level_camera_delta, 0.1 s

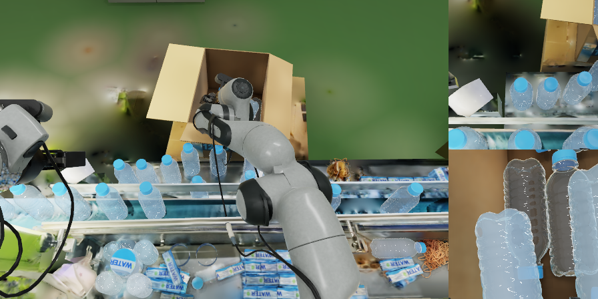R -40 1070 792, -27 87 42, 91 37 -19, 80. L -329 562 296, 0 87 50, 100 0 0, 89. Camera 1068, 0 87 49, 100 0 0

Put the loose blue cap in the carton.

R501486498499501500471
